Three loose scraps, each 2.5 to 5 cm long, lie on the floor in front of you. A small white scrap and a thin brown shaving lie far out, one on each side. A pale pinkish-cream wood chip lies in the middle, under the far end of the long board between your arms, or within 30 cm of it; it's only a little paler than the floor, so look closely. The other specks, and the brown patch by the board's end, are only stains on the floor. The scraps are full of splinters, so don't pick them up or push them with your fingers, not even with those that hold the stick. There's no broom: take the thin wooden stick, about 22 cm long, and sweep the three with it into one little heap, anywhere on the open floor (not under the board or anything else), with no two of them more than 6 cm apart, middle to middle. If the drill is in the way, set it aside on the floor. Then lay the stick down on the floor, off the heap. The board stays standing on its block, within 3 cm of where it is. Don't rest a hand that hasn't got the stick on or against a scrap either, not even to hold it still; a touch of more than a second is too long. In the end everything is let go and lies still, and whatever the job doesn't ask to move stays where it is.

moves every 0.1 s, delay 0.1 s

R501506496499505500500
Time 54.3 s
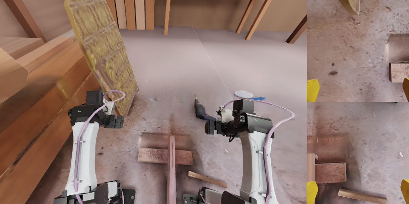C547 R584637327503590544600500492095 L445635337501589546600501496094

R501511492497510500500
R502519485496517501500
R502521480496522501500
R503522478496526501500
R504522478496528501500
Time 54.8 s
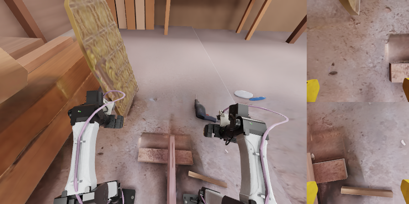C547 R584646322508593536597501475095 L445635337501589546600501496094

R505523480496529501500
R505525479496529501500
R505524479496529501495
R505524478496529502495
R505523478497530502490
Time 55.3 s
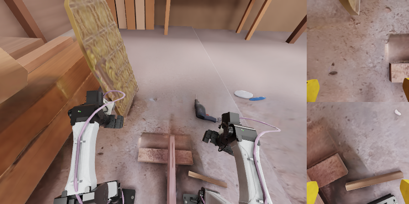C547 R585656315515596525585500447092 L445635337501589546600501496094

R504524478497530502493
R504524477497530503489
R504524477497529503493
R505525477497529503489
R505525476497529503492
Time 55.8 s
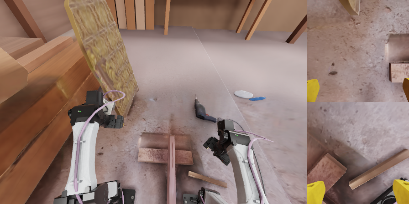C547 R585667307516598514563500423075 L445635337501589546600501496094

R505525476497530504489
R505524476498529504493
R503524477499529504489
R501525477499528505492
R500526478499528506494
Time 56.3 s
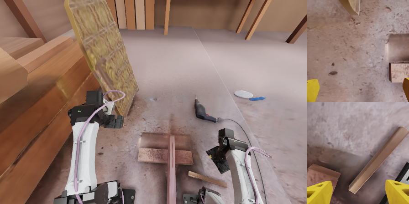C547 R587678299514599504533499405058 L445635337501589546600501496094

R500526478499528507500
R500526478500528507500
R499524480500526507500
R498516485501519505500
R497513489501516504500
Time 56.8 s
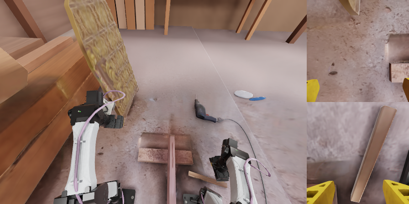C547 R588689290506600499497499400055 L445635337501589546600501496094

R497512489501514504500
R497512488500513504500
R497511488499512504500
R497508490499509503500
R497507491499508503500
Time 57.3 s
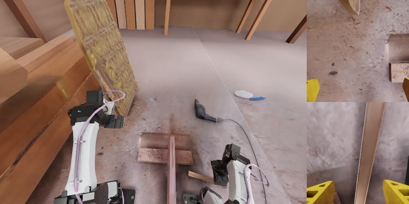C547 R588693288503600500483501401055 L445635337501589546600501496094

R497507490500508503500
R496508490499508503500
R496507490499508503500
R496505492499505502500
R496502493499504502500
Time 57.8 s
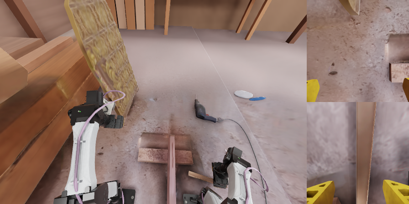C547 R589696286501600501474501403055 L445635337501589546600501496094

R496501494499502502500
R495501494
R495501494
R495501493498501501500
R496500494498501501500
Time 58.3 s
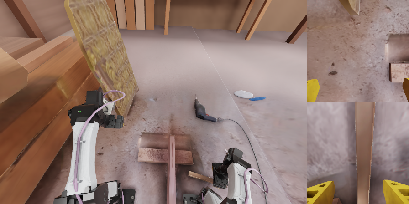C547 R589696286501600502473502404055 L445635337501589546600501496094

R496500494497501501500
R497500495
R498500497
R500500498
hold
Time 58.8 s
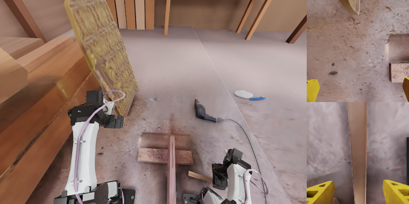C547 R588696285500600501471500404055 L445635337501589546600501496094

hold
hold
R503509500
R504517500
R505528501
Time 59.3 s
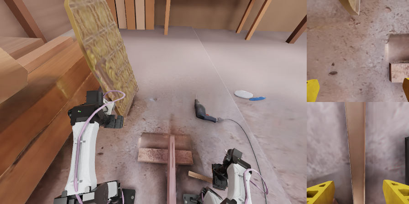C547 R587698284499600498471498404055 L445635337501589546600501496094

R506534503
R508524506503499498500
R509516509505499497500
R509510510506498496500
R506512508504498497500
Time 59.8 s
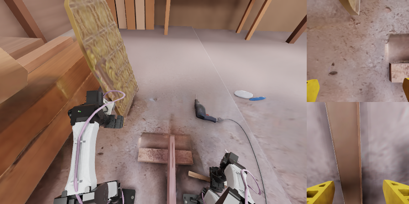C547 R587707283498600497470497405055 L445635337501589546600501496094

R504513505503498498500
R504509505502498499460
R504505505503498498460
R504502505503498498477
R503501504502499499489
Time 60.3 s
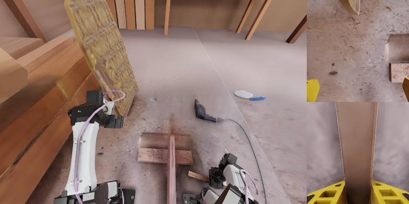C547 R588710284498600498470498405024 L445635337501589546600501496094

R503501504502499499489
R503501504502498499489
R503495504
R502489503
R502479503
R503470504
R502474502
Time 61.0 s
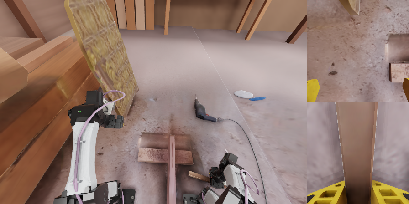C547 R589708284500600500472500404024 L445635337501589546600501496094

R498484499
R495493495
R496494496
R498494498
R498494499
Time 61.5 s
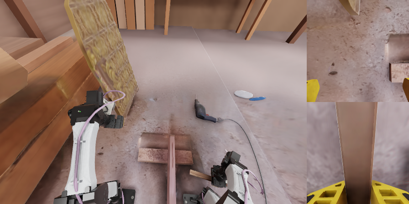C547 R589704285500600500472500404024 L445635337501589546600501496094

R499495500
R500496502
R500498501
hold
hold
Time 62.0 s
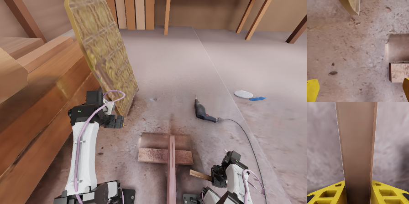C547 R589703284499600499472499404024 L445635337501589546600501496094

hold
R507499508501496500490
R514499515501491500490
R524499524501484500490
R531500530501479499490
R524501524502483499490
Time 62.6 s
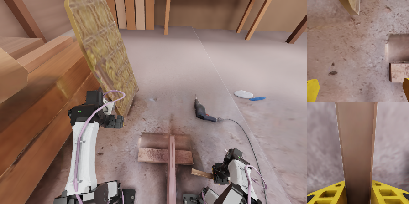C547 R593702288498600498480498402024 L445635337501589546600501496094

R525501525502481499490
R527501526502479499490
R522502521501483499490
R525502524502481499490
R526502525501479500490
